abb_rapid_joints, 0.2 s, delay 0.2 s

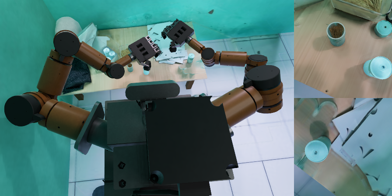R joints 142 -56 17 81 -47 -34 -82, 573 -188 139, 8 0 -100, -100 -3 -8, 82, tips -93 -67 155, -126 -152 154, -101 -171 150, -37 -90 42, -19 -109 34. L joints -34 95 -150 100 -10 -61 63, 438 -36 153, 8 -2 -100, 92 -38 8, 68, tips -95 70 152, -115 140 154, -91 159 152, -37 91 42, -19 109 34. Camera -281 27 1224, 39 -2 -92, -8 -100 -2
T_ROB_R: MoveAbsJ [141.7,-55.9,16.8,81.3,-46.8,-34.0,-81.7], vmax, fine, tool0;
T_ROB_R: g_MoveTo 81.6;
T_ROB_R: Set_thumb [-93.4,-66.6,154.8];
T_ROB_R: Set_index [-126.1,-152.2,153.9];
T_ROB_R: Set_middle [-101.4,-170.9,150.2];
T_ROB_R: Set_ring [-37.1,-90.0,42.1];
T_ROB_R: Set_little [-19.2,-108.9,34.0];
T_ROB_L: MoveAbsJ [-33.8,95.3,-150.4,99.9,-9.6,-60.9,63.1], vmax, fine, tool0;
T_ROB_L: g_MoveTo 67.8;
T_ROB_L: Set_thumb [-94.8,70.2,152.3];
T_ROB_L: Set_index [-115.2,140.5,154.3];
T_ROB_L: Set_middle [-91.1,159.4,151.8];
T_ROB_L: Set_ring [-37.4,90.8,41.6];
T_ROB_L: Set_little [-19.1,109.4,33.5];

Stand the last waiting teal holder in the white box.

T_ROB_R: g_MoveTo 81.1;
T_ROB_R: Set_thumb [-93.4,-67.1,154.4];
T_ROB_R: Set_ring [-37.2,-90.2,42.4];
T_ROB_R: Set_little [-19.4,-109.2,34.1];
T_ROB_L: MoveAbsJ [-30.5,94.6,-149.1,100.9,-6.0,-63.0,62.3], vmax, fine, tool0;
T_ROB_L: g_MoveTo 66.8;
T_ROB_L: Set_thumb [-94.4,70.6,151.9];
T_ROB_L: Set_index [-115.3,140.7,154.3];
T_ROB_L: Set_middle [-91.7,160.0,151.7];
T_ROB_L: Set_ring [-37.5,91.0,41.8];
T_ROB_L: Set_little [-19.0,109.5,34.0];
